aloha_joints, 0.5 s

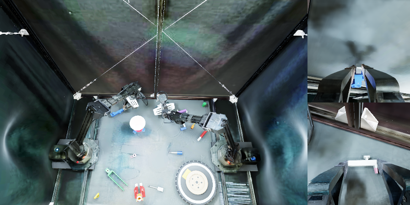R joints -31 32 9 -70 28 98, 361 -37 13, 66 25 -71, 35 -94 0, 49. L joints 49 42 -20 7 98 13, 326 220 32, -30 42 -86, -82 -57 1, 9. Camera -213 27 1238, 44 -1 -90, 1 -100 2
[0.855, 0.741, -0.358, 0.117, 1.704, 0.220, 0.15, -0.542, 0.562, 0.151, -1.222, 0.494, 1.712, 0.77]

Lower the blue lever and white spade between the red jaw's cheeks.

[0.644, 0.463, -0.222, 0.212, 1.798, 0.414, 0.00, -0.542, 0.562, 0.151, -1.222, 0.494, 1.712, 0.09]
